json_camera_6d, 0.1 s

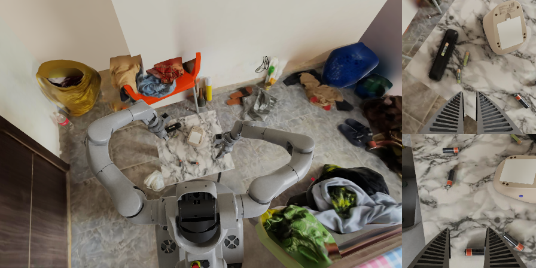R 103 118 1470, -34 45 83, 0 -88 48, 65. L -229 26 1463, 12 37 92, 75 57 -32, 24. Camera 1408, -1 -48 -87
{"right": {"position": [0.103, 0.118, 1.470], "rotation": [-0.942, -0.159, -0.296, -0.003, -0.877, 0.480], "gripper": 0.065}, "left": {"position": [-0.229, 0.026, 1.463], "rotation": [0.646, -0.733, 0.212, 0.754, 0.572, -0.323], "gripper": 0.024}}

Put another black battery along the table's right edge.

{"right": {"position": [0.069, 0.126, 1.460], "rotation": [-0.941, -0.188, -0.280, 0.031, -0.875, 0.483], "gripper": 0.038}, "left": {"position": [-0.229, 0.026, 1.463], "rotation": [0.646, -0.734, 0.211, 0.755, 0.571, -0.323], "gripper": 0.026}}
